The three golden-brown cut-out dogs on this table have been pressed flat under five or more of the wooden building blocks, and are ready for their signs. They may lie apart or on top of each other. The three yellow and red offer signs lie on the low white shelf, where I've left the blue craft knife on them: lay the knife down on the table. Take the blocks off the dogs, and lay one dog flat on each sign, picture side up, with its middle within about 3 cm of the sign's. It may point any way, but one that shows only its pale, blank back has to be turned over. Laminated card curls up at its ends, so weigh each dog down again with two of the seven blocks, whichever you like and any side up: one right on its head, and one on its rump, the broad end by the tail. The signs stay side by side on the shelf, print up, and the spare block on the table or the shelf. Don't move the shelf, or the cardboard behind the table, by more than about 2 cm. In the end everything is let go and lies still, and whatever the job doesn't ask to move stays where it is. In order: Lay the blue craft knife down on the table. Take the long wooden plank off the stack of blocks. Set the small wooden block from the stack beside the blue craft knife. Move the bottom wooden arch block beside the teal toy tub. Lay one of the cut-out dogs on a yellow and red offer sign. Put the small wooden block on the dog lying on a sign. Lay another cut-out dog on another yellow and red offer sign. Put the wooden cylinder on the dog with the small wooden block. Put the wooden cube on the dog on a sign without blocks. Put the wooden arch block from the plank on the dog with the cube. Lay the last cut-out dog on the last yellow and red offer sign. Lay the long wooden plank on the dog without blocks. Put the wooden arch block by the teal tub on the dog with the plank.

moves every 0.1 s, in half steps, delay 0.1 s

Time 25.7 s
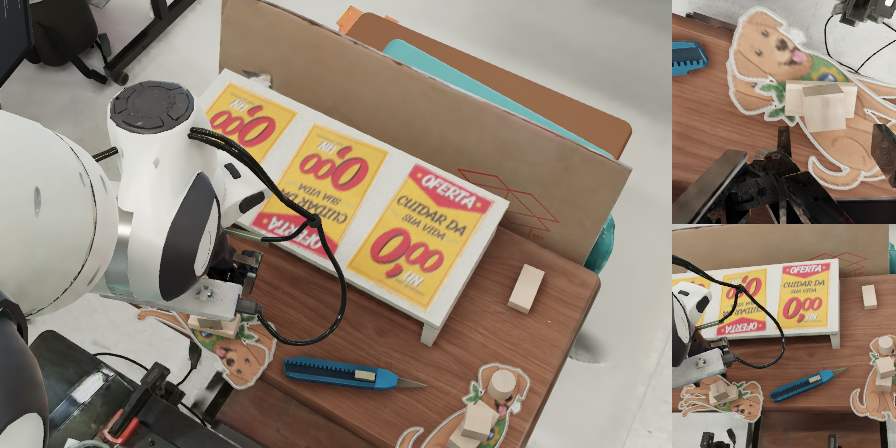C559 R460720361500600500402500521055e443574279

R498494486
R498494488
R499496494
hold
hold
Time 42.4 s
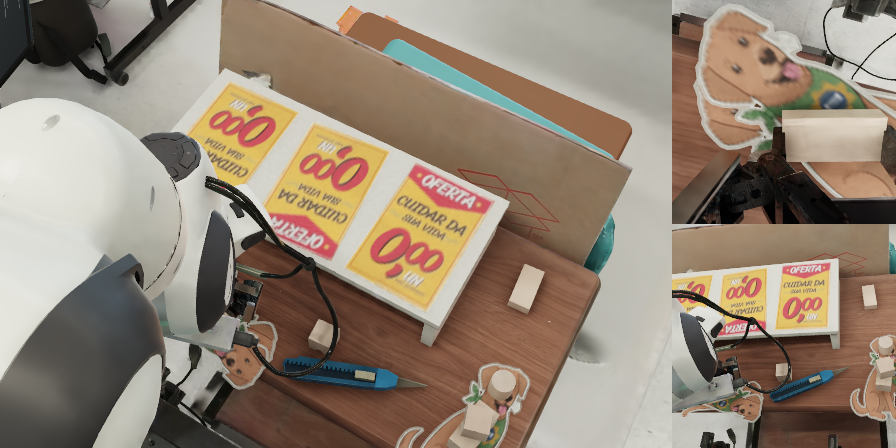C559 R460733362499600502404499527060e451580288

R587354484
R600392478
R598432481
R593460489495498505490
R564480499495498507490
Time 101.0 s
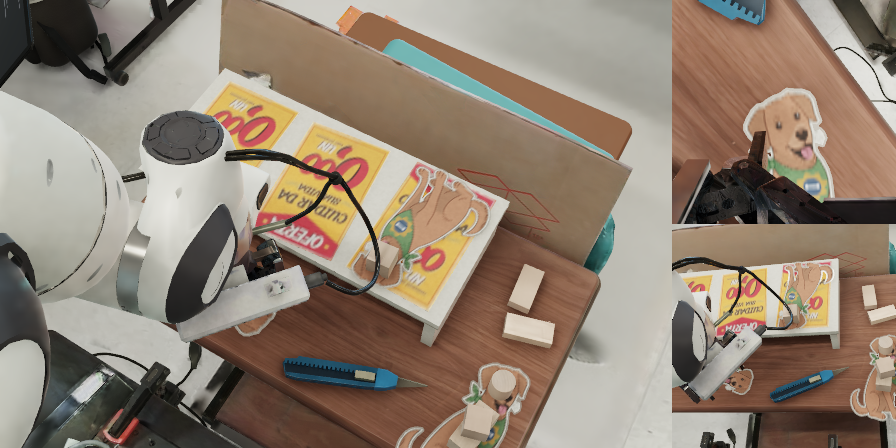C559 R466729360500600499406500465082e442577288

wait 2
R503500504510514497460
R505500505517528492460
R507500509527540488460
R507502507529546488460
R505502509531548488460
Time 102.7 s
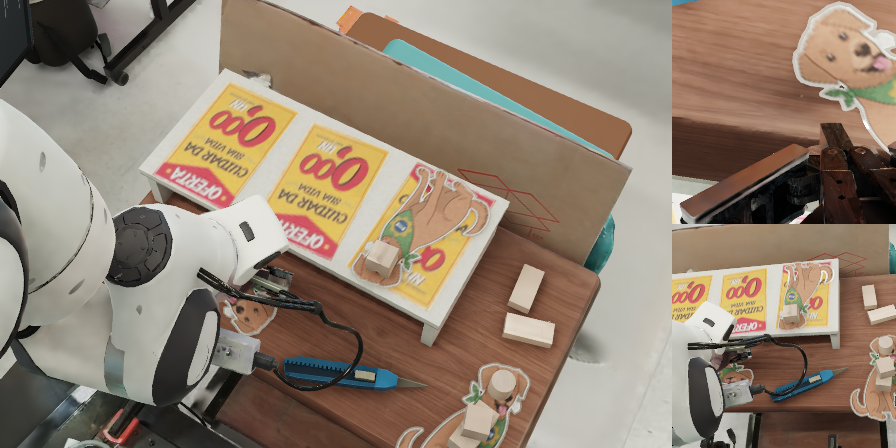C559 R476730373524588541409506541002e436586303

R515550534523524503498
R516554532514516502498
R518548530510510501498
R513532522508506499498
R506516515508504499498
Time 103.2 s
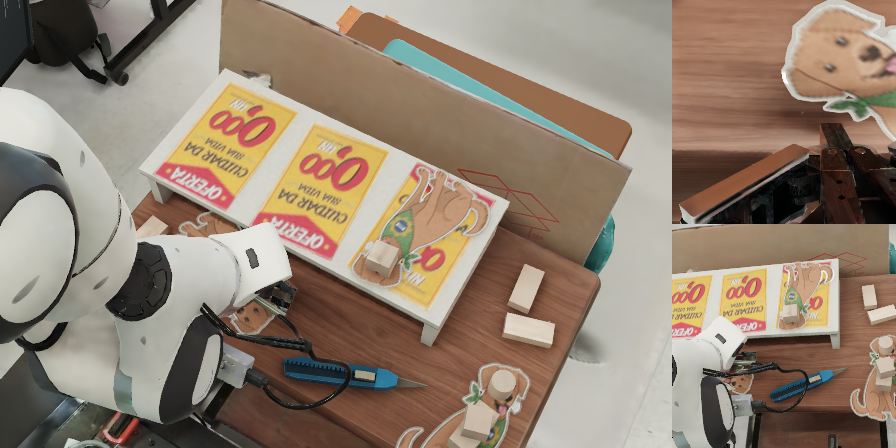C559 R478740376527585545413502549002e437594312

R502502512508504501498
R499500506506504501498
R492500497502504502498
R484500488500504502498
R472500475491502507498
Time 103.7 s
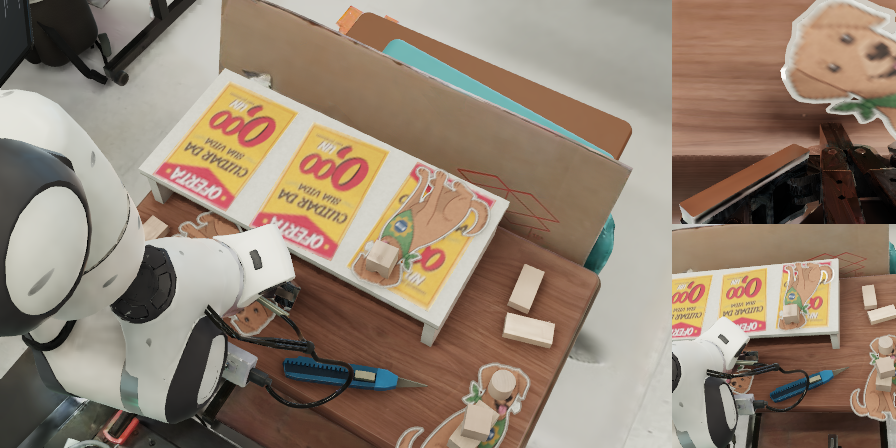C559 R478740377527585546413501550002e437596313

R461502463482502513498
R446502447472502518498
R434502430463502523498
R426502417459500526498
R500500500500500500498
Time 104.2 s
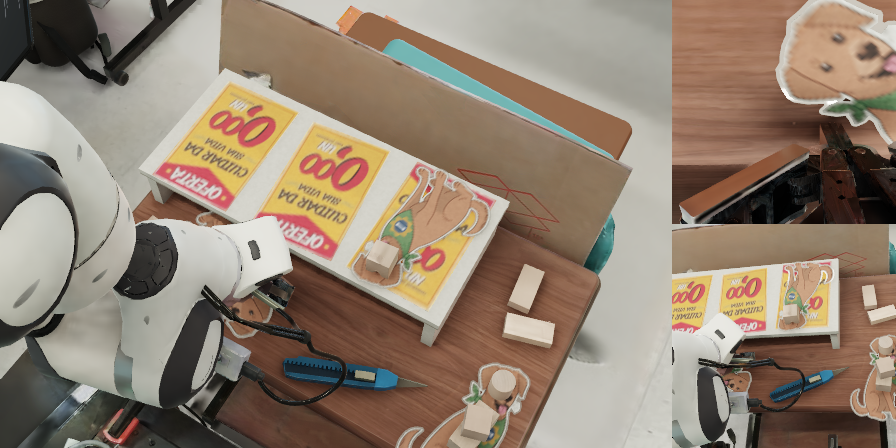C559 R476740376523589539414501551002e437593310

R500500500500500500498
hold
hold
hold
hold
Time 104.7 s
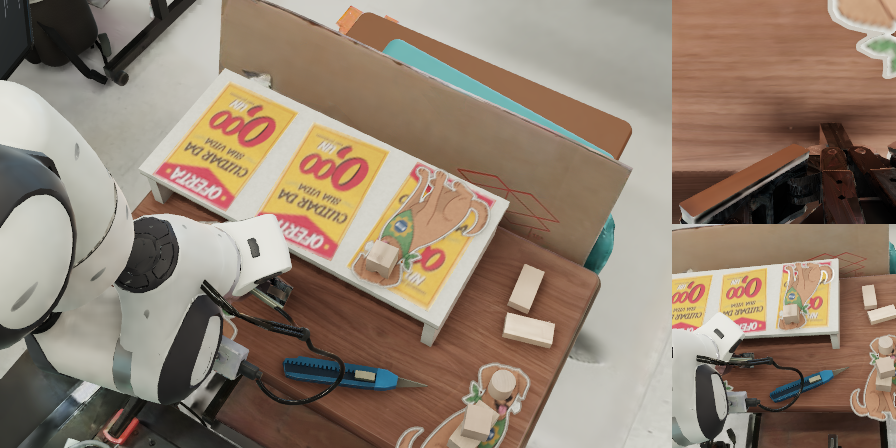C559 R475740376523590538414500551002e437592309

R499486494496494499497
R496472488492490499497
R486460484480478501540
R475448479470466502540
R459444481464460503540
R451442480462456505540
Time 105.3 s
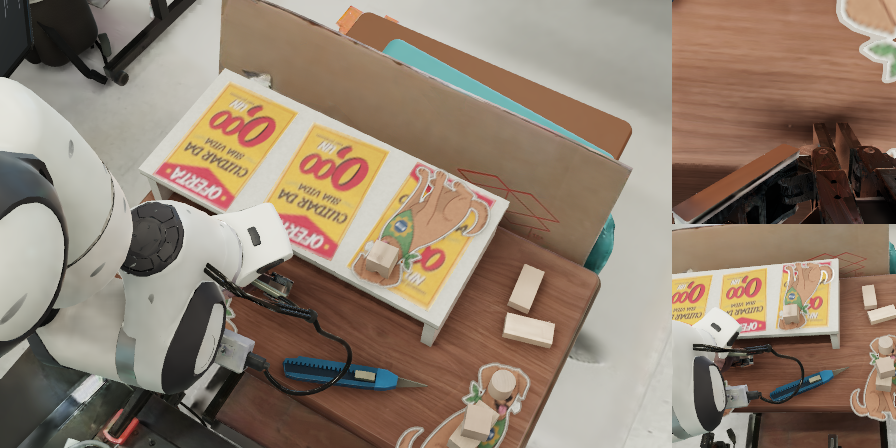C559 R473737375518594530407506537023e437588305

R443452482462454505540
R437460482463452507540
R455470484475466505540
R464474485476468505537
R469480482476470505529
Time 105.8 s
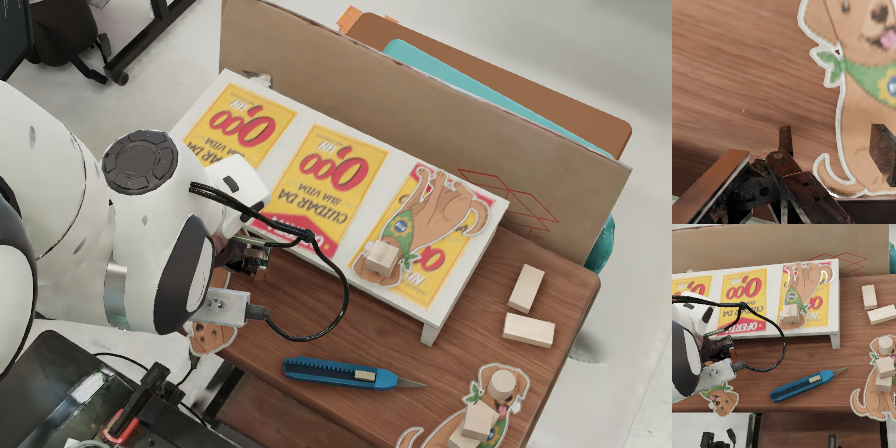C559 R464733374510598517402507516062e437582298

R467480482477468507520
R476480487482476504512
R480478489484480504500
R482480486484482504500
R480480487485482506500
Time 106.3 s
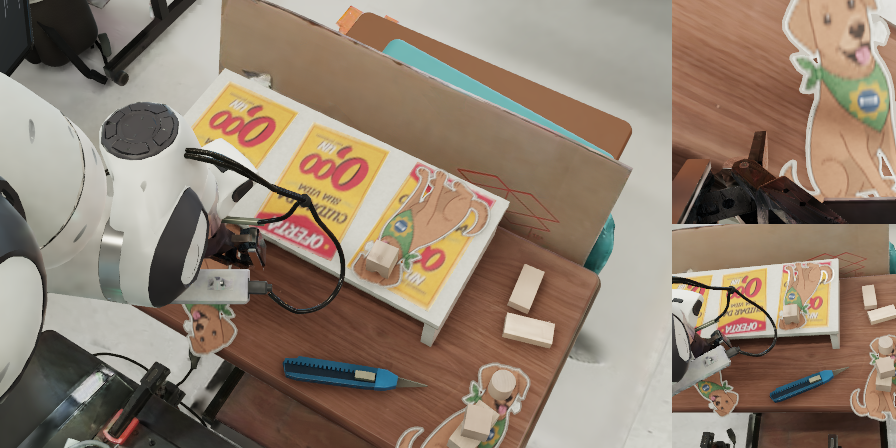C559 R459732374505599509400505502082e438581296

R478478487485482506500
R478478487487482506500
R478478487487484506500
R484478486491488505500
R490480487492492503500
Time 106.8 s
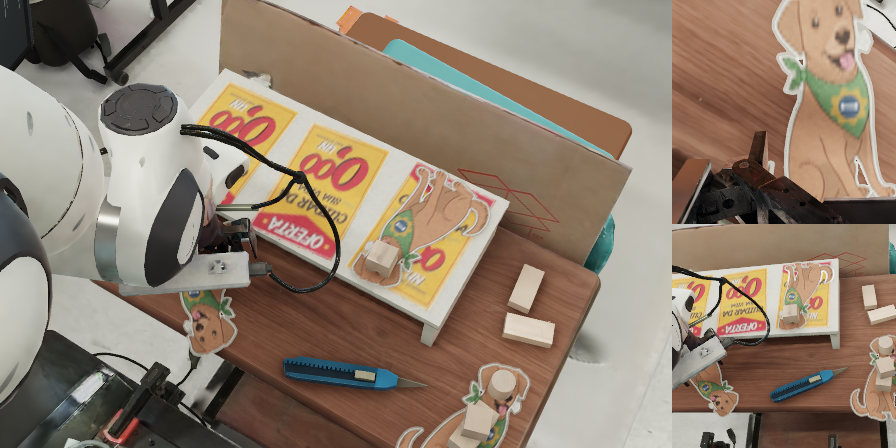C559 R456732374502600503400502492082e439581296

R494480487494496503500
R494482487494498503500
R494482487494498503500
R494482487494498503500
R496482488
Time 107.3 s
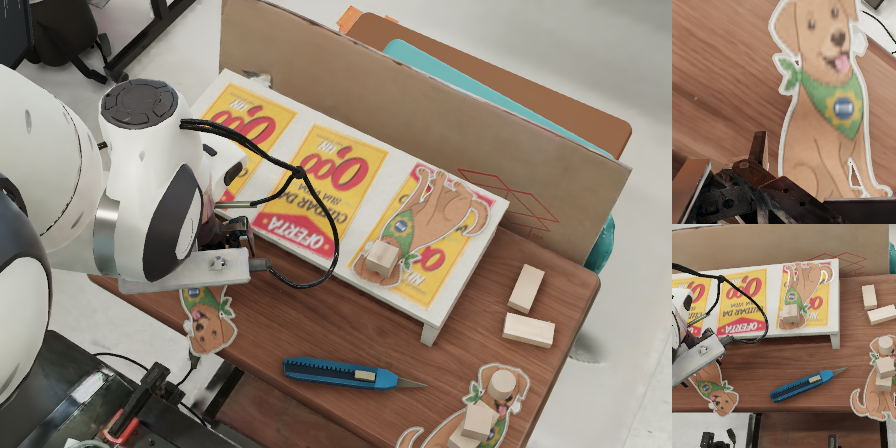C559 R455731373501600501400501491082e439581295

R497486492
R499492494
R499500496
R499504496
R499506496
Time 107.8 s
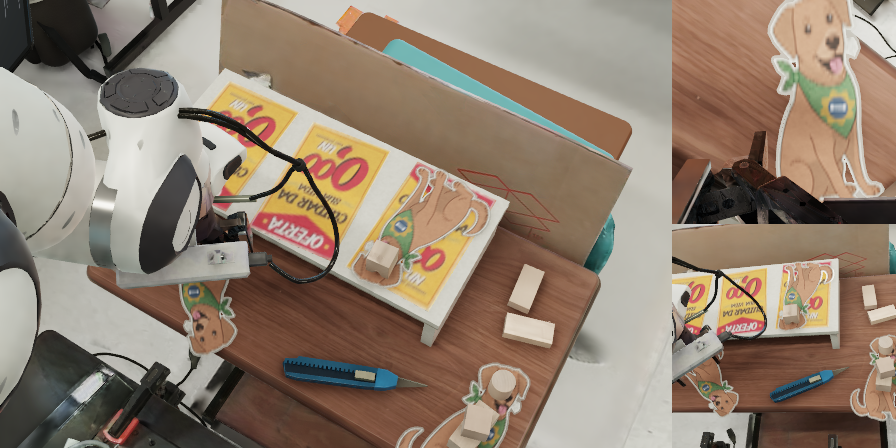C559 R455729373501600500400501490082e438580294

R497506496
R497504496
R500504500
hold
hold
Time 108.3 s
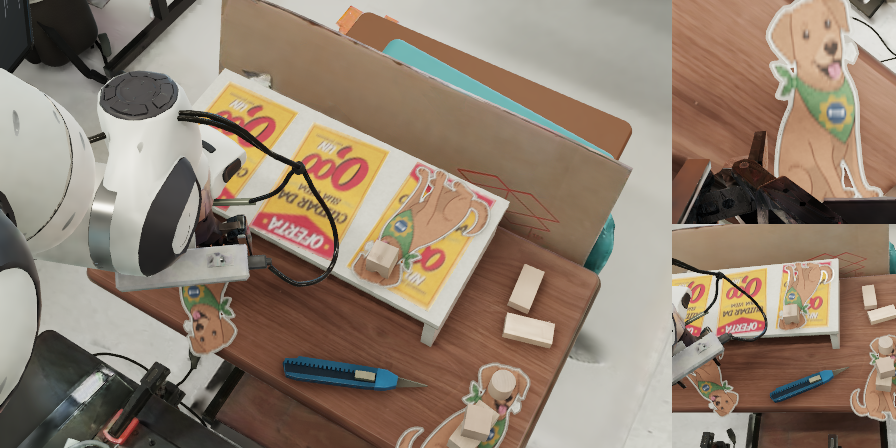C559 R455729372500600500400500490082e438580295

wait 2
R501522504
R501540504502498500500
R501552506
R501556508
R503552510
R506542511
R508534515
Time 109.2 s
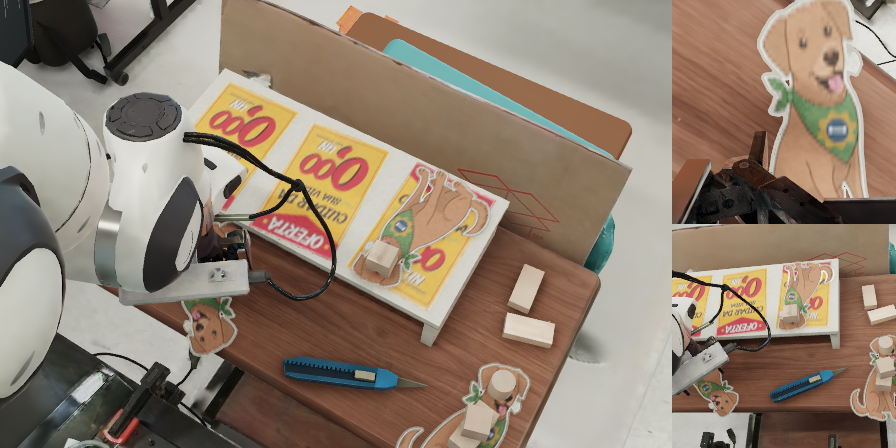C559 R454737370499600500400499490082e440583299

R510528517
R511526519
R510526517
R512526516
R512520516
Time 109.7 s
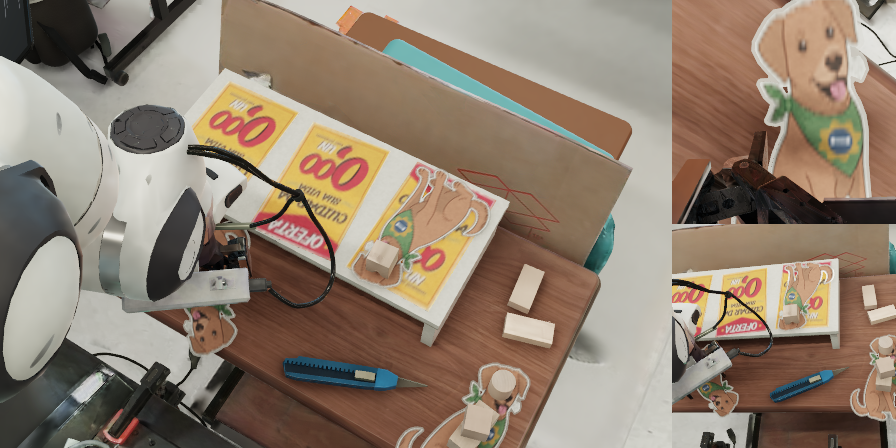C559 R454741371499600500400499490082e440586301

R512514516
R510510517
R510508515
R510508515
R510508513
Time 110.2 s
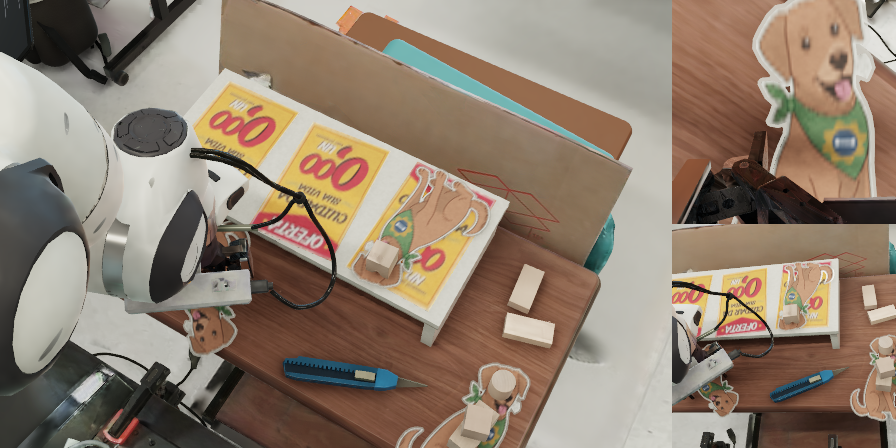C559 R454742372499600500400499491082e441587303

R507506509
R503504504
R498502502500498498466
R498500500500498498466
R496498501500500500468
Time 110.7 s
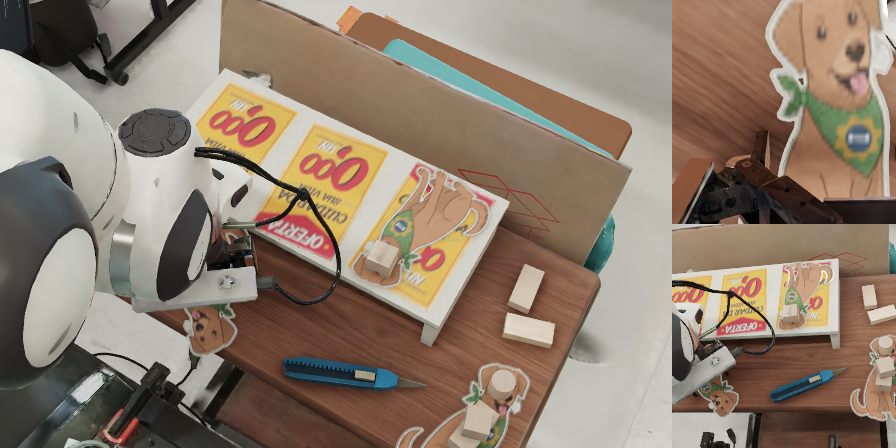C559 R455743373500600501401501488070e441588304

R499502494498502500477
R503506492498502500484
R503506492498502500484
R503506492498502500484
R503506492
R503506492
R503506492
R503506492
R503506492
R503506492
R503506492
R503506492
R508494487
R514484482
R531470463
R545458447
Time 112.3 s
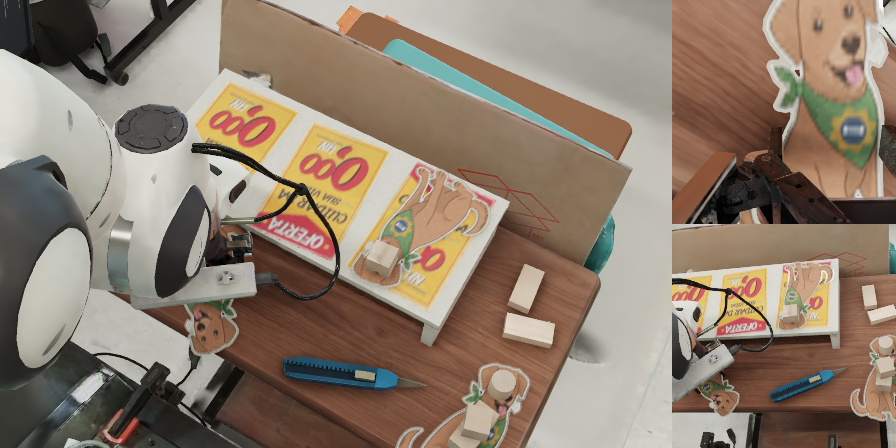C559 R457742373501600502401501489064e441586302

R536448420
R521440402
R495432392
R475426390
R472408413
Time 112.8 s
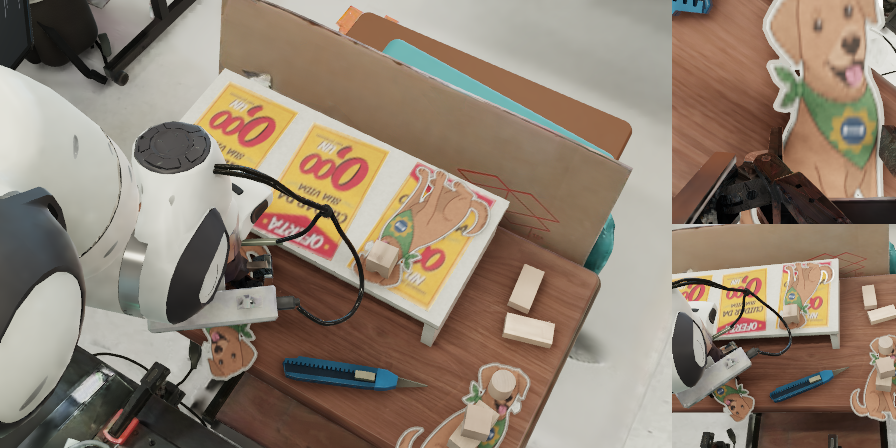C559 R462736361501600500401501490064e441581294

R475392437
R489372465500506502490
R500358484500514502490
R517380510499524504490
R529410532499532504490
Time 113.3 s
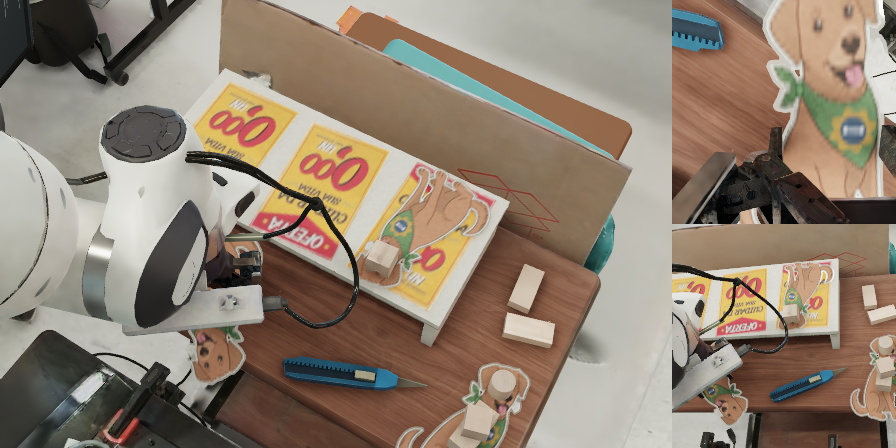C559 R462718358503600502400503494064e437573281

R537440549499536504490
R528468541497528506490
R531488548495530507490
R536498558495532507490
R544502571495536507490
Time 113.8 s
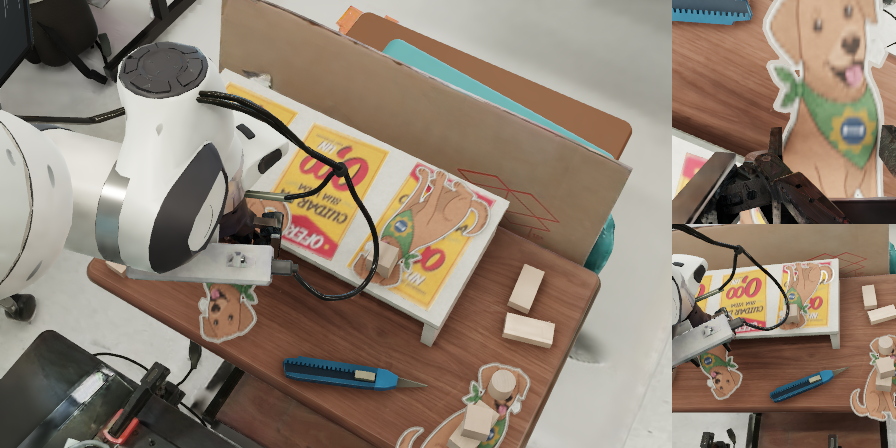C559 R469710368503600503401503512064e437572279

R536504558495528507490
R539504561495530507490
R539502565495532507490
R544498575497536506490
R535498562497528508490
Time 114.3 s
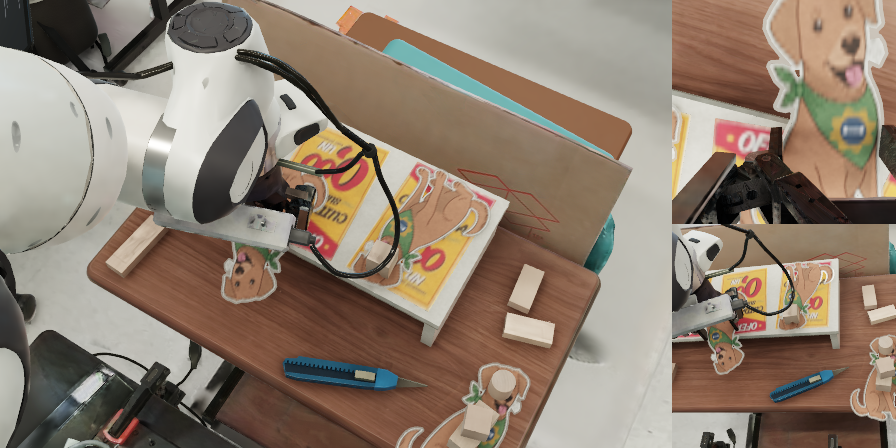C559 R478711380504600502405503530064e441577288

R535500566497530508490
R535502568497532508490
R541500575497536508490
R531500562497530508490
R524512555495528509490
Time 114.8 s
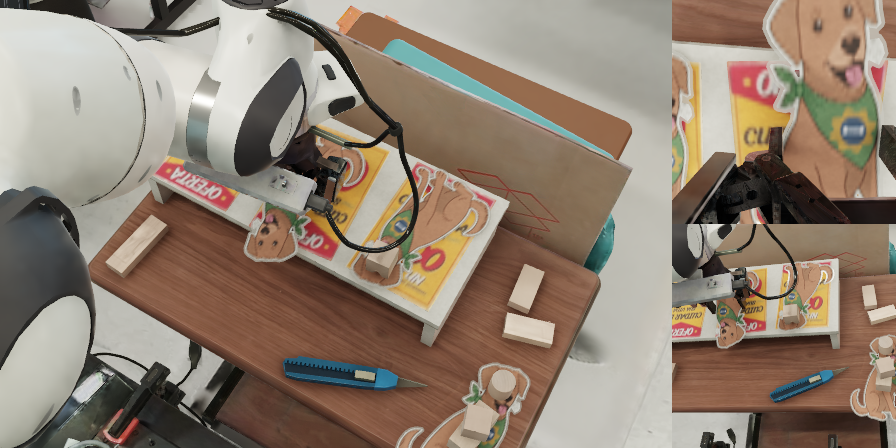C559 R487712392504600503411503546064e445584297

R516522546495524509490
R512526541497524508490
R507524535497522508490
R502518528497518508490
R497508521497514508490
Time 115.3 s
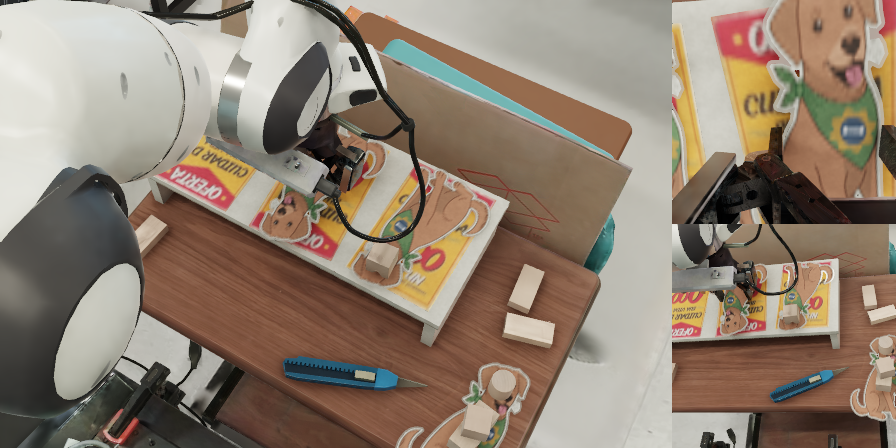C559 R492717398504600502418503557064e448590304

R492506513497510508490
R489504508497508508490
R486506504497506508490
R486508502497504508490
R486510502497504508490
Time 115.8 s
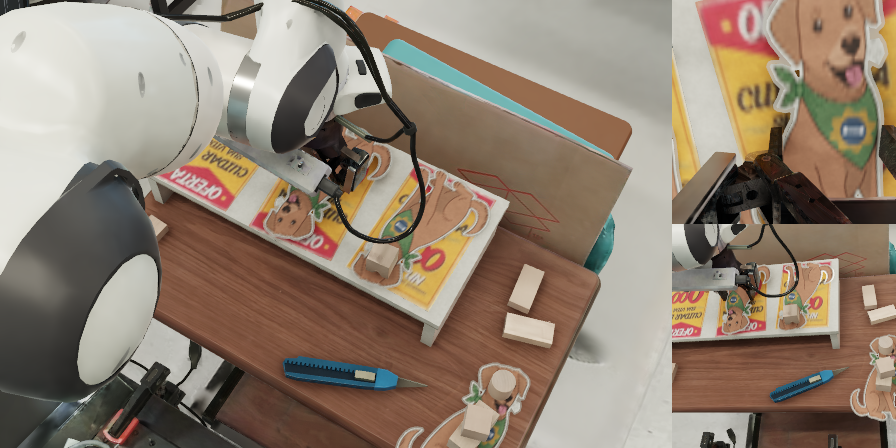C559 R493720400504600501419502559064e449593306

R486506504499504508490
R486500504499504508490
R486496504499504506490
R486496504499504506490
R486496504499504506490
R486496504499504506490
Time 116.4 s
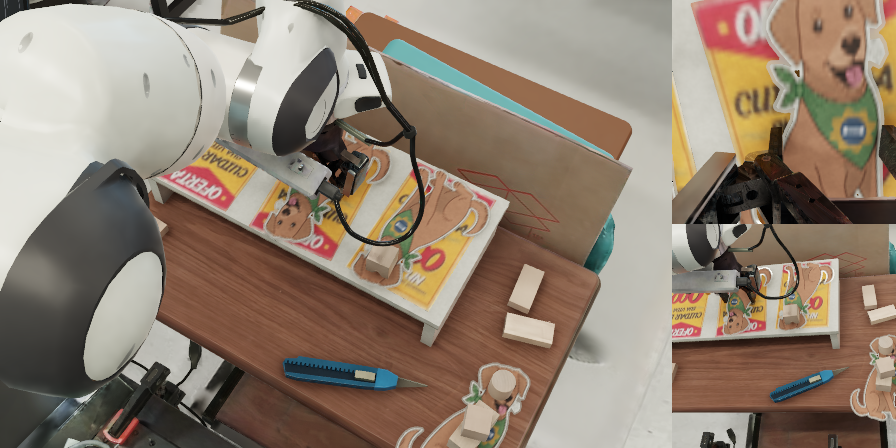C559 R493721400503600501419502559063e449593307

R488496502499504506518
R492496499499502504518
R496496499499500504518
R498496498500500502511
hold
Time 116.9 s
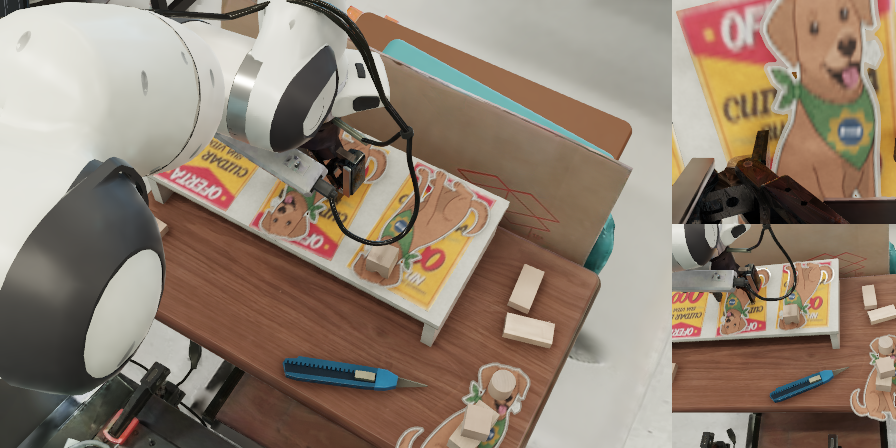C559 R491721400501600500421500561082e449593307

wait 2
R503474494
R505448491
R524436470500498500473
R540430450500496500473
R553436432500496500475
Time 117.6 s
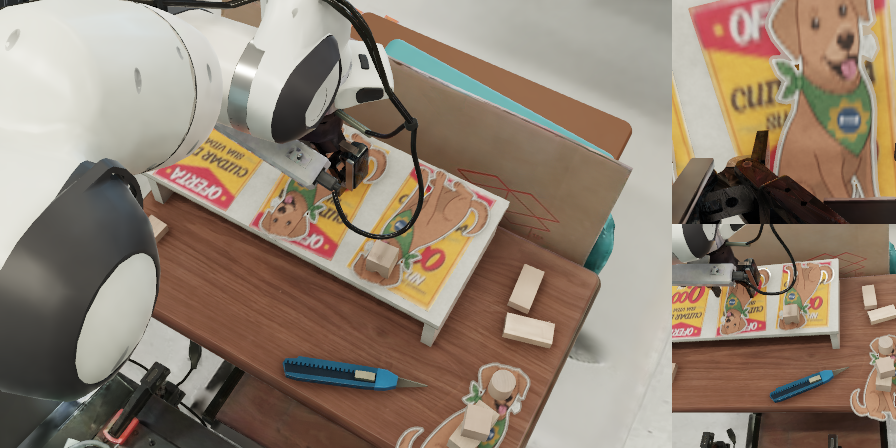C559 R495714399501600500420501560066e449591304

R540458438500498502484
R539474430500498502494
R540486426
R547492417
R535492431
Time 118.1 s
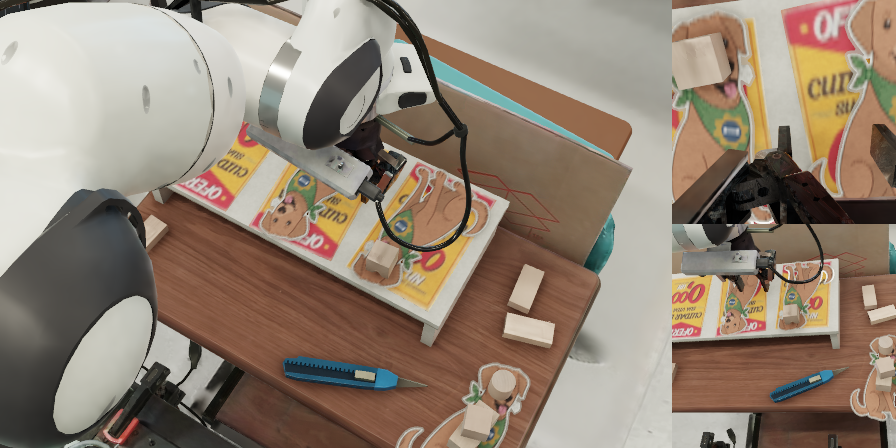C559 R504710389501600500420501560055e451587299

R539492430
R543492430
R550492423504496499500
R538494438
R542494436506496497500
